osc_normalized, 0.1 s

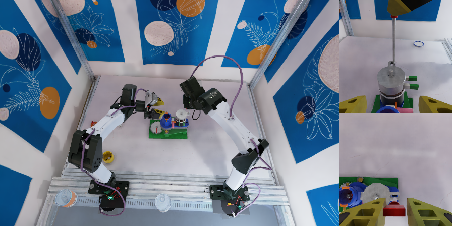R 356 -89 308, 64 3 -77, 5 -100 0, 18. L 343 55 253, 11 -97 -23, -99 -11 0, 48. Camera -165 18 991, 55 0 -84, 4 -100 3

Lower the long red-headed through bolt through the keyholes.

[0.000, 0.002, -0.014, 0.000, 0.000, 0.000, 0.94, 0.000, 0.000, 0.000, 0.000, 0.000, 0.000, -0.04]
